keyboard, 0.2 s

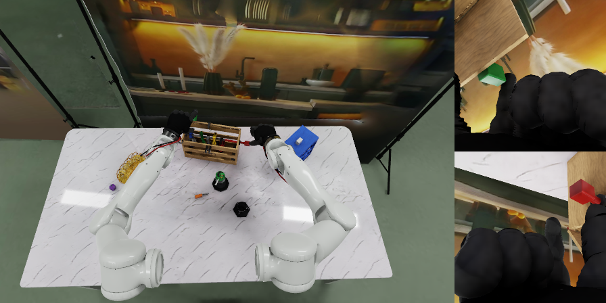R 129 1120 708, -62 77 13, -20 0 -98, 35, tips -5 -122 194, 0 -179 195, 10 -130 121, 20 -128 110, 29 -125 98. L -166 1037 759, 23 84 49, 12 -53 84, 59, tips -60 120 183, -55 200 185, -16 137 116, -2 136 108, 9 134 100. Camera 1298, 0 87 50, 100 0 0

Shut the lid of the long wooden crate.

R> z4 L> a5 f18 s33 i1 z3
